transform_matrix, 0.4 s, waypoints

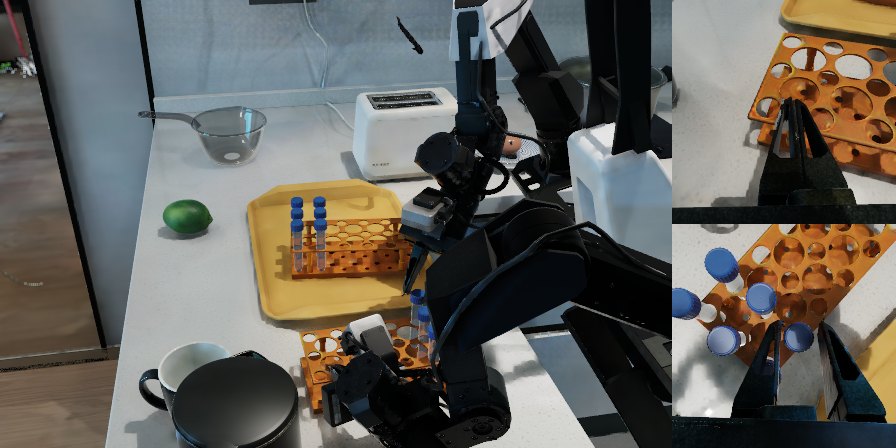R 306 18 109, 45 48 -75, 73 -68 1, 25. L 430 120 67, 38 -88 -30, -92 -39 -4, 0. Camera 491 745 658, -8 -85 -51, -100 10 0
right matrix: 0.510 0.731 0.453 0.306 0.555 -0.682 0.476 0.018 0.657 0.009 -0.754 0.109; gripper: 0.025
left matrix: 0.082 -0.921 0.380 0.430 -0.289 -0.387 -0.876 0.120 0.954 -0.038 -0.298 0.067; gripper: 0.000

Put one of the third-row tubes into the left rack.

right matrix: 0.506 0.735 0.451 0.313 0.551 -0.678 0.487 0.010 0.663 0.002 -0.748 0.150
left matrix: 0.130 -0.917 0.376 0.423 -0.304 -0.398 -0.866 0.122 0.944 -0.001 -0.330 0.052
